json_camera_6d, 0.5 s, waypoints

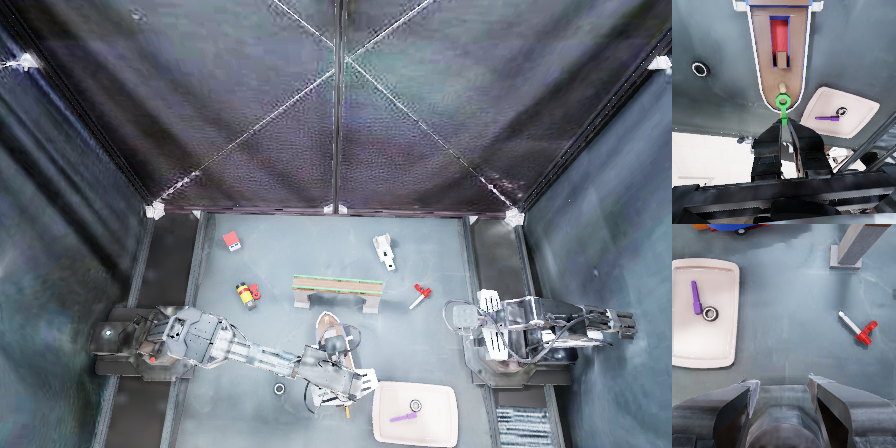R 317 260 1020, -35 41 84, 3 -90 44, 38. L 23 423 1049, 3 44 90, 96 -25 9, 7. Camera 1251, 1 -44 -90
{"right": {"position": [0.317, 0.260, 1.020], "rotation": [-0.935, -0.180, -0.306, 0.027, -0.896, 0.443], "gripper": 0.038}, "left": {"position": [0.023, 0.423, 1.049], "rotation": [-0.266, -0.863, 0.430, 0.964, -0.250, 0.095], "gripper": 0.007}}

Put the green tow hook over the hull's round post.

{"right": {"position": [0.317, 0.260, 1.020], "rotation": [-0.935, -0.180, -0.306, 0.027, -0.896, 0.444], "gripper": 0.038}, "left": {"position": [0.023, 0.420, 1.061], "rotation": [-0.251, -0.878, 0.407, 0.968, -0.225, 0.110], "gripper": 0.000}}
